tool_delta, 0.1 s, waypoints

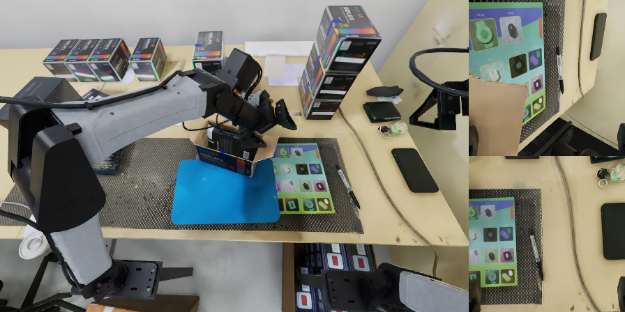R 360 260 223, 2 89 45, 100 0 -3, 98. L 97 405 302, 75 66 -4, 66 -75 0, 98. Camera 563, -3 86 51, 100 3 0

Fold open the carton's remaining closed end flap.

R501501500500500499501 L501502499500499502500
